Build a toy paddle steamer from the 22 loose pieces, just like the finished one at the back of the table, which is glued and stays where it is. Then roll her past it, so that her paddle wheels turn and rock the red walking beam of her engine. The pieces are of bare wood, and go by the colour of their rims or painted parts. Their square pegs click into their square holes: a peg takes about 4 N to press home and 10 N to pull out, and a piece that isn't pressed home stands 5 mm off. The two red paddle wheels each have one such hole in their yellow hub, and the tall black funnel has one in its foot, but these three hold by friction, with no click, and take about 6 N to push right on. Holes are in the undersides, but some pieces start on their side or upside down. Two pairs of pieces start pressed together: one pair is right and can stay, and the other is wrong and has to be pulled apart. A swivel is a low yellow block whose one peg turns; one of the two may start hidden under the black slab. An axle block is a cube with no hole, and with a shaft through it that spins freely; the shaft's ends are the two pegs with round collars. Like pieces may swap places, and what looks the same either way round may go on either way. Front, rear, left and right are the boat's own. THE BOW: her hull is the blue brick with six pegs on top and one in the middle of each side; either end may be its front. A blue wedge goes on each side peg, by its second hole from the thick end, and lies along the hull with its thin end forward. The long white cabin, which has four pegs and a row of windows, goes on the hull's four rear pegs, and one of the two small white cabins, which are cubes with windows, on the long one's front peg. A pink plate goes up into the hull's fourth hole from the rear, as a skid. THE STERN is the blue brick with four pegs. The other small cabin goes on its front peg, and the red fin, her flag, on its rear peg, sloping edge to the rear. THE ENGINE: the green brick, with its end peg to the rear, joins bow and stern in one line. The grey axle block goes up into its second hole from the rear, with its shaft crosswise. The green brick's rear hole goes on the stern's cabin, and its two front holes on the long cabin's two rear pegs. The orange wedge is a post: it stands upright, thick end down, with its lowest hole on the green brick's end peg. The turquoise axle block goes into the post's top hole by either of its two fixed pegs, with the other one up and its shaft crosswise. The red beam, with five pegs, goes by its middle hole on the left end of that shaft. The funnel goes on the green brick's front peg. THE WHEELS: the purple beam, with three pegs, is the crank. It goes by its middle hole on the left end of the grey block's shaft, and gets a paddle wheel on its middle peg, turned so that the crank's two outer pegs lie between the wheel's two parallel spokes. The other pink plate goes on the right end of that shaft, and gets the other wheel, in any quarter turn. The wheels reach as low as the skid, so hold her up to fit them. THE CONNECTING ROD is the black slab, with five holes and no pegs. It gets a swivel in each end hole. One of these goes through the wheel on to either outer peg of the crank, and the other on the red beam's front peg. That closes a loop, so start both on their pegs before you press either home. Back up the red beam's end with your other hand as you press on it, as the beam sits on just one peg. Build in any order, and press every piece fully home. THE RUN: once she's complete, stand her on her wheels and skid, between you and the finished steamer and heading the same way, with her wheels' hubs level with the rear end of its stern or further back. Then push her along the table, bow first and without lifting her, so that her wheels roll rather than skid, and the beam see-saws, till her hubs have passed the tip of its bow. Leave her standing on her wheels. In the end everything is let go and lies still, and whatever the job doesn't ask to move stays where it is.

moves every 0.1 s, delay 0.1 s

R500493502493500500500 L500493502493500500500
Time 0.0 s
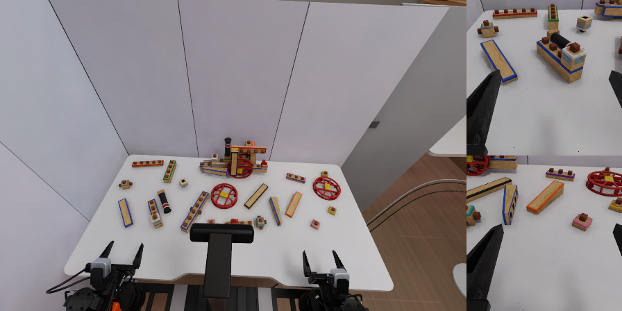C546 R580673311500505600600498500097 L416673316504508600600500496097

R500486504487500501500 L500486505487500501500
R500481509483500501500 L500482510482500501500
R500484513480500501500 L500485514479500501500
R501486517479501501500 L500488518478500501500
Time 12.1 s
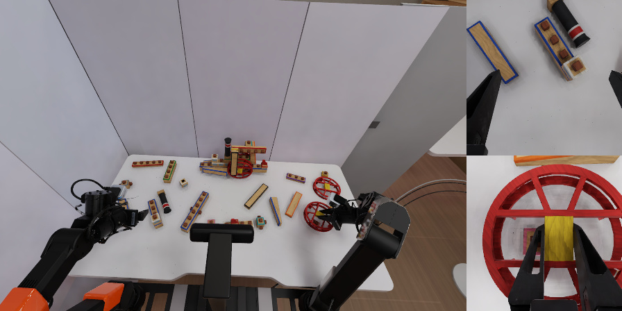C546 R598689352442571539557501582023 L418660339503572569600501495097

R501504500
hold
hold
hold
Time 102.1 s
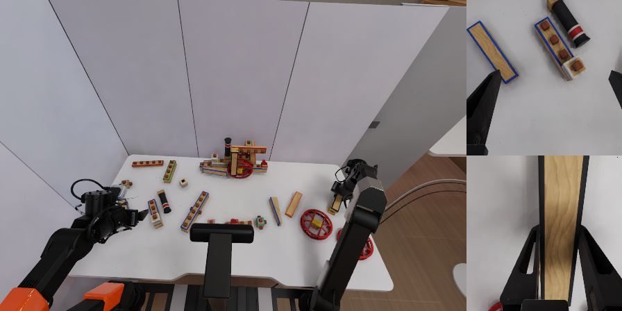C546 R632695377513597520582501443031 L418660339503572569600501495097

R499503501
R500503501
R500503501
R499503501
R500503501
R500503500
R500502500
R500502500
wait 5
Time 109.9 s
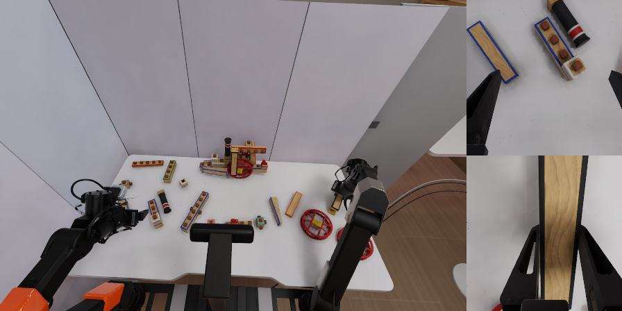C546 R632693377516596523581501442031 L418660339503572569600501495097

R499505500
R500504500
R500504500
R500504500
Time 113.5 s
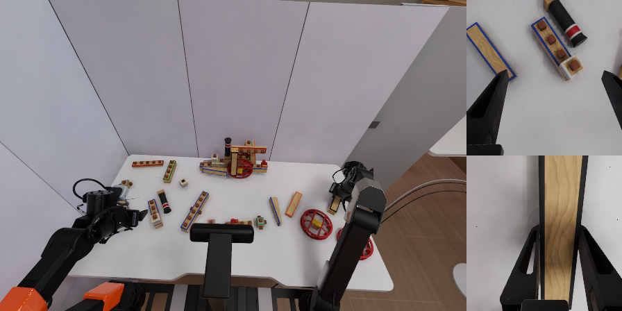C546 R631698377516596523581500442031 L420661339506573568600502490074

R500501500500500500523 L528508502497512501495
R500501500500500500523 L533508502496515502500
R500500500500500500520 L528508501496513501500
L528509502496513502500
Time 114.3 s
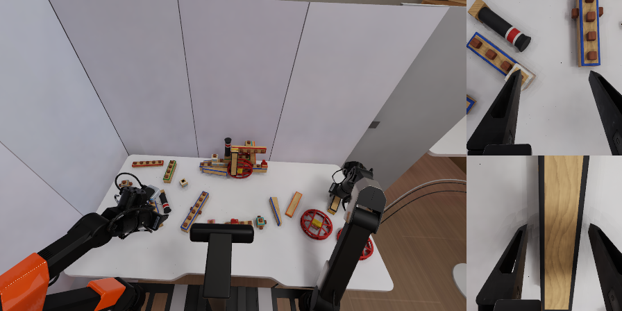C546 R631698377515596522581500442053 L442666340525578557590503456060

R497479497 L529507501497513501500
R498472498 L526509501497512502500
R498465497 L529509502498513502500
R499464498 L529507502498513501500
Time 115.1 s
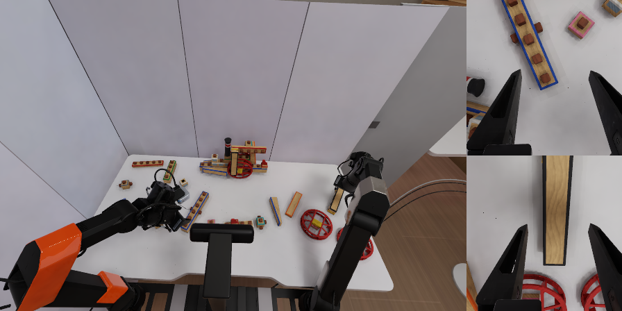C546 R630682376516596523581500442053 L463671340539582541569503428060

L534511501497516502500
L527509501498512501500
L528511501497512502500
L533511500497516503500
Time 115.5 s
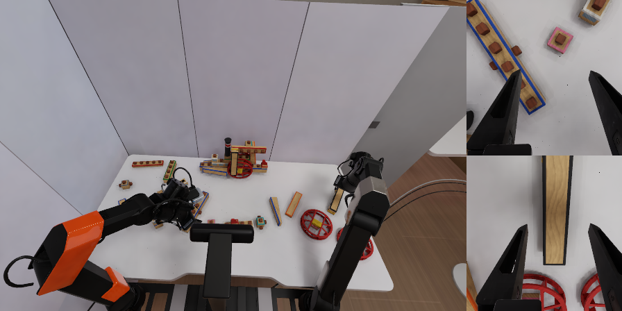C546 R630682376516596523581500442053 L474673341544584532556502417060

L528509501498512502500
L528513501497512502500
L533513500497516502500
L527510501498512502500
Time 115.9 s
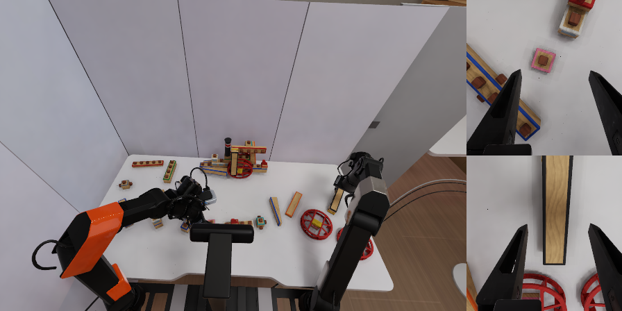C546 R630683376516596523581500442053 L485675341549584523540502408060

L525514500497511503500
L526513499497512503500
L528510500498512502500
L518510499498508502500
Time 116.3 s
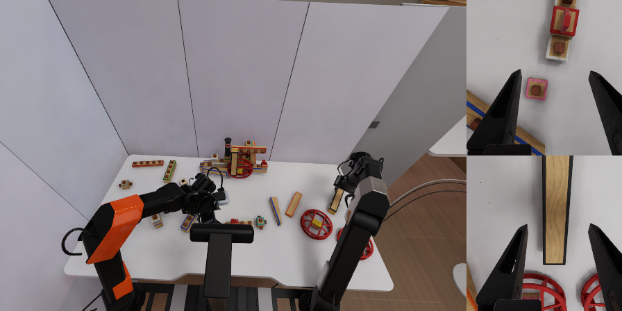C546 R630683376516596523581500442053 L495677341550585513524501403060

L513511499498505501500
L512510499498504501500
L512508500499505501500
L511508499499504501500
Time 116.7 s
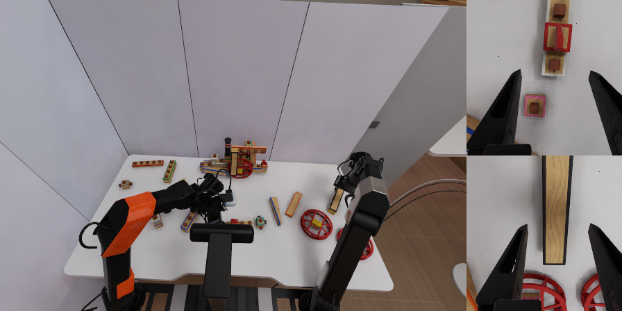C546 R630683376516596523581500442053 L500680342550586508517500401060

L508508499499503501500
L508507498499503501500
L508506499499503500500
L508506498499504500500
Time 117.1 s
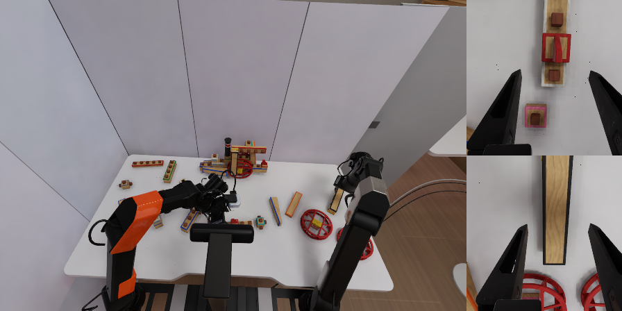C546 R630683376516596523581500442053 L503682342550586506513499401060

L506505499
L504503499
L501501499
hold
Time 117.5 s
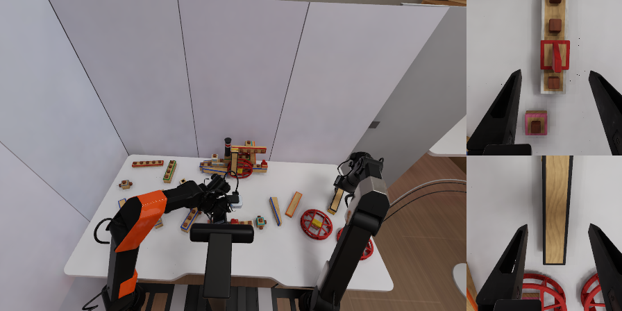C546 R630683376516596523581500442053 L504683342550586505511499401060

hold
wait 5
L504509500
L508515501499499501500
L508518501
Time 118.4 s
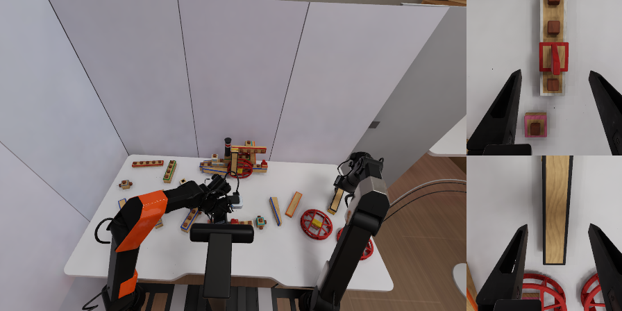C546 R630683376516596523581500442053 L505684341550586504511499401060

L507517501
L505514501
L504511501
L504509501
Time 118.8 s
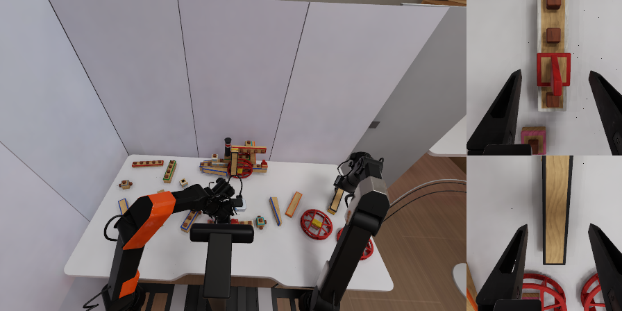C546 R630683376516596523581500442053 L508689341550587503510498401060

L504509502
L503507501
L502507501
L503506501
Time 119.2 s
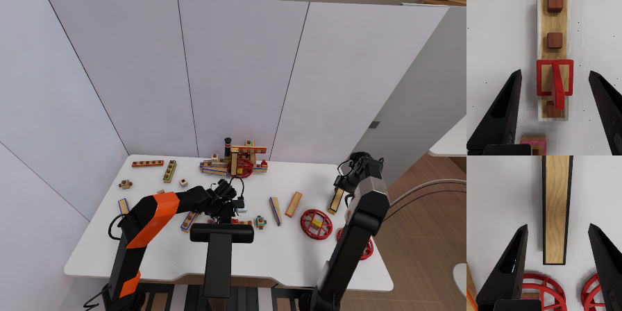C546 R630683376516596523581500442053 L510692342550587503510498401060

L502505501500499500460
L500503501500499500460
L499502501500499500460
L499501501500500500470
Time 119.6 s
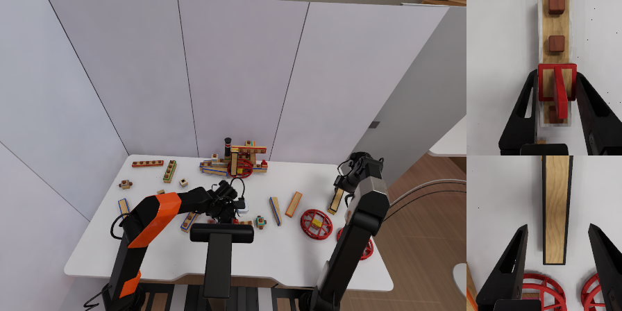C546 R630683376516596523581500442053 L510693342550587503511498401031

L499501501500500500470
L499501501500499500470
hold
hold
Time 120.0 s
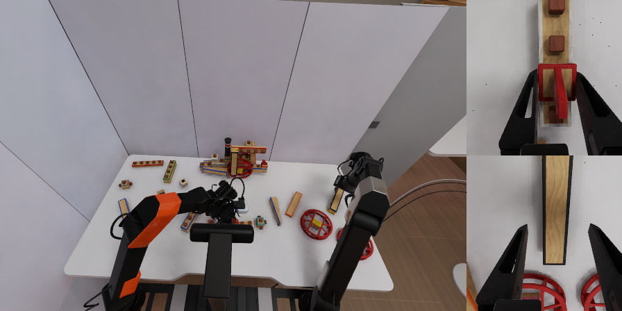C546 R630683376516596523581500442053 L510693342550587503511498401031

hold
hold
L499489500500499502490
L498477500
L492470502503495507490
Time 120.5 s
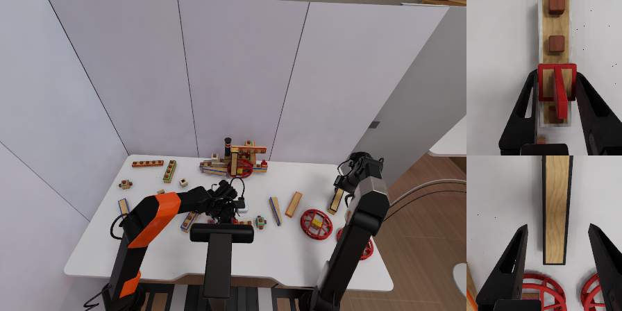C546 R630683376516596523581500442053 L509691342547588503512497401031

L487468503505491512490
L484472501506490513490
L484479500507491513490
L482485499507491514490
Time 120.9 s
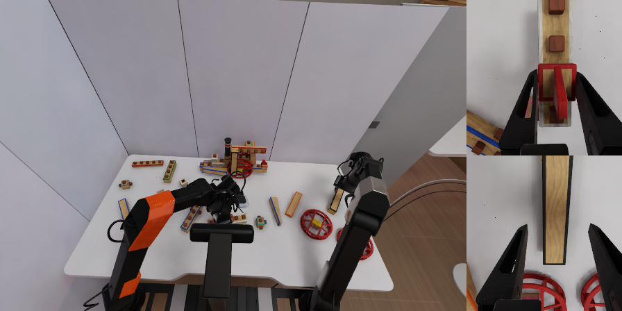C546 R630683376516596523581500442053 L502683343530594514525506403031

L483486499508491514490
L483488500509492514490
L482490500510493514490
L482492500511493513490
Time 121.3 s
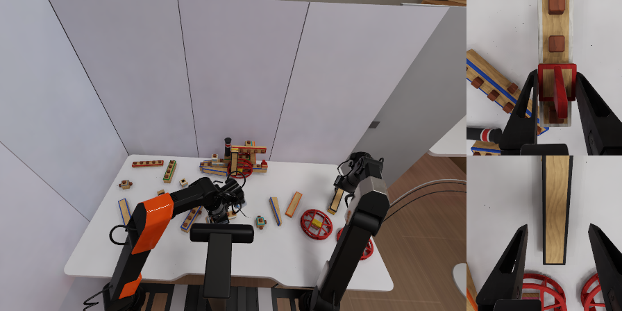C546 R630683376516596523581500442053 L493679344504595530535526410031

L482492499511493513490
L481492499512494513490
L481493500513495512490
L481495500514496512490
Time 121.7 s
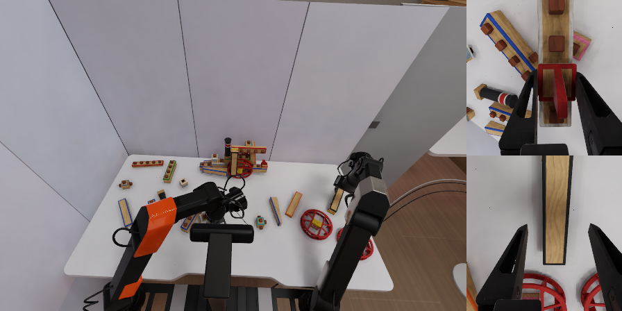C546 R630683376516596523581500442053 L486677345486589543538545419031

L479495499515497512490
L479495499516498511490
L480495499516498510490
L480496500517499508490
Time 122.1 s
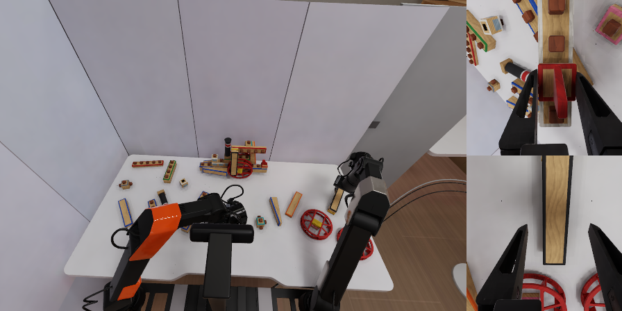C546 R630683376516596523581500442053 L477676346468574559532568434031

L481498500517500508490
L480499500517502507490
L481500500517503507490
L481501499515503506490
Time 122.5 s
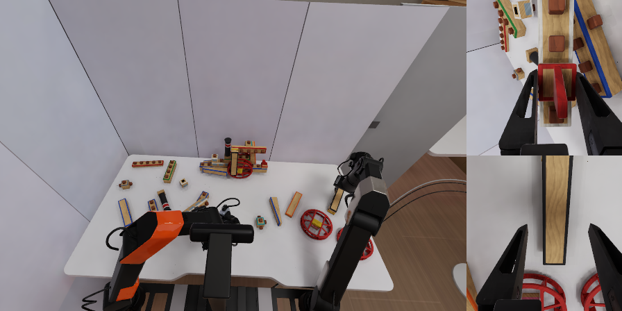C546 R630683376516596523581500442053 L468677347460550577521587455031

L484501498514503504490
L491499498508502502490
L497498498
R487493498504500502507 L501496500
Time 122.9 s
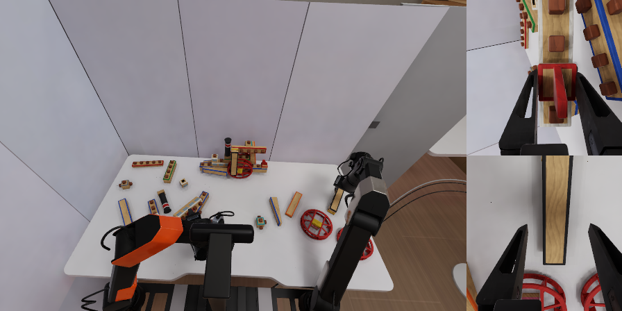C546 R630683376516596523581500442053 L464678346460539583515592464031

R473487496507500504507 L501496500
R474483497507499503500 L501496500
R473480497509499502500 L502496500
R469483497510500504500 L501497500
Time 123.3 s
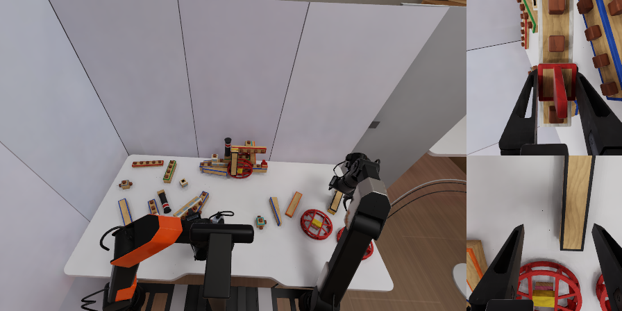C546 R621680375511595530581509442059 L464677346460539583516592464031

R463483494510499505500
R476485496507499503500
R476486496507499503500
R470487496508499506500
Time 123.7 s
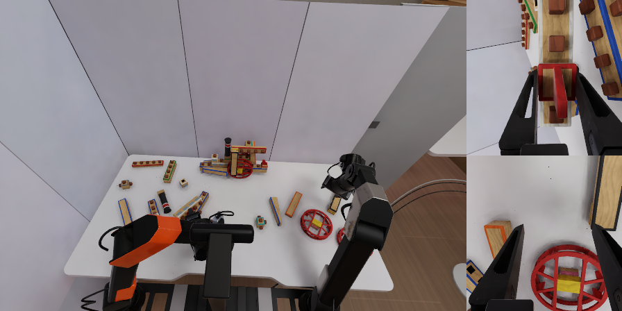C546 R610676373506592538580519443059 L464677346460539583517592465031

R461487494509498507500
R476488496507498504500
R476489495506498504500
R470489496507499506500
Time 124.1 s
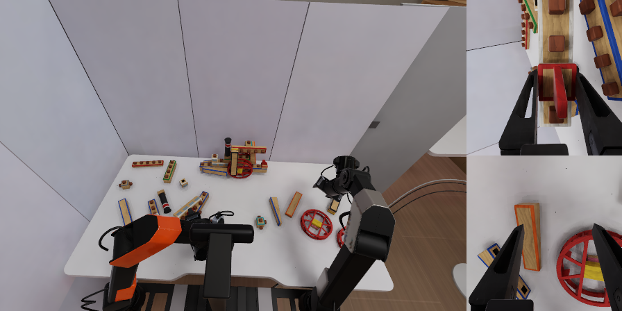C546 R599673372498589545579530446059 L464677346460539583517592465031

R461489494508497508500
R475490496506498505500
R476491495505498506500
R469491496506498508500
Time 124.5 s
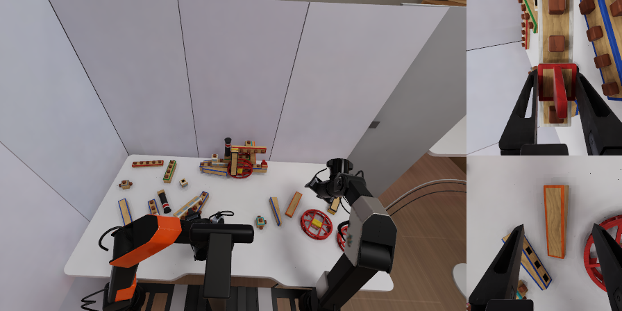C546 R589671370489585551577540450059 L464677346460539583517592465031

R461491494507497509500
R475492496505497505500
R475492495505497506500
R469493495505497509500
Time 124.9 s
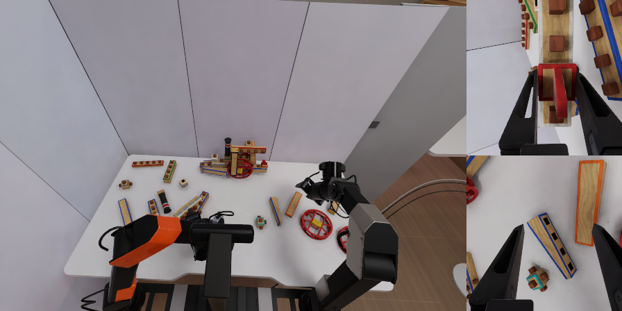C546 R577669369479581555573550454059 L464677346460539583516592465031

R460493493505495510500
R475494495504497506500
R475495495503497507500
R469495495503497509500
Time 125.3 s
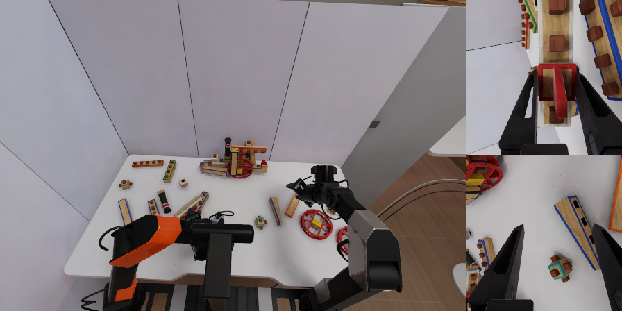C546 R565668367468575558568561459059 L464677346460539583516592465031

R461495494504495511500
R475496495503496507500
R476497495502496507500
R468496495502496509500
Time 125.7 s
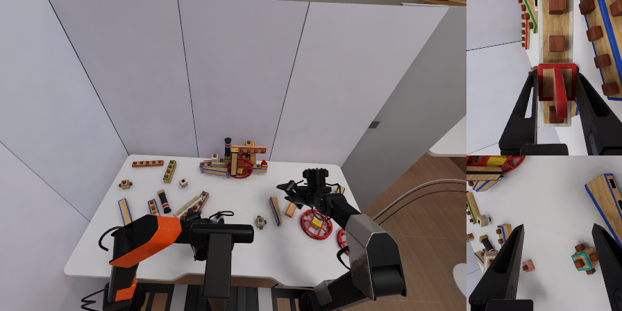C546 R554667365458569559562569464059 L464677346460539583516592465031

R460497493502494511500
R475498495502495507500
R476499495501495507500
R469499495500495509500
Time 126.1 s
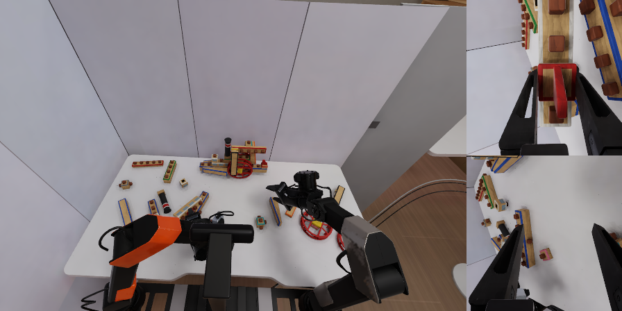C546 R542666364446562557554578468059 L464677346460539583516592465031

R460500493500493511500
R475501495500495507500
R476504495499495506500
R469503495498494509500
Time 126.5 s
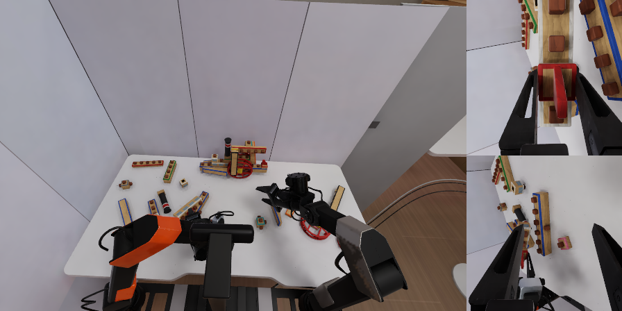C546 R531665362435554554547584472059 L464677346460539583516592465031

R460504493498492511500
R461507494497492510500
R461508493497491509500
R462509494497492509500
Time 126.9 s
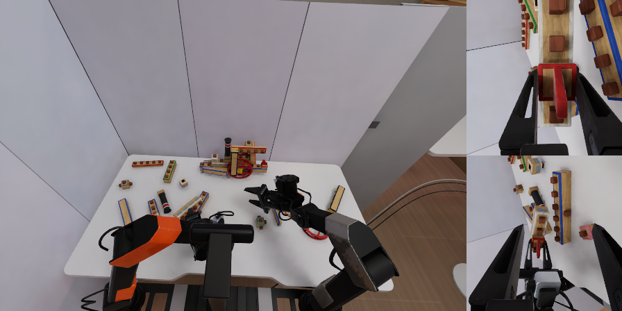C546 R516665359422544545536590475059 L464677346460539583516592465031

R461510494496491509500
R461511493495491509500
R463512494495491508500
R463513494495490507500
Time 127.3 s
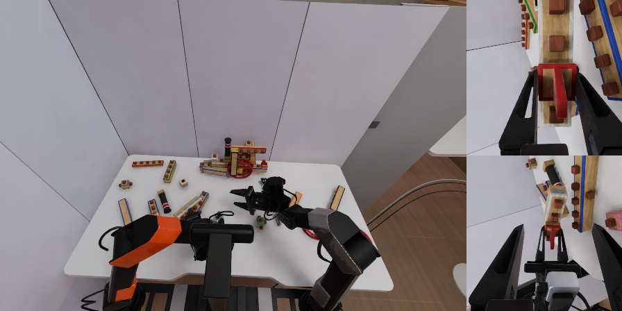C546 R503666357413536535528593474059 L464677346460539583516592465031

R462514494494490507500
R462513495494491507500
R463515494494491507500
R465516495495491506500
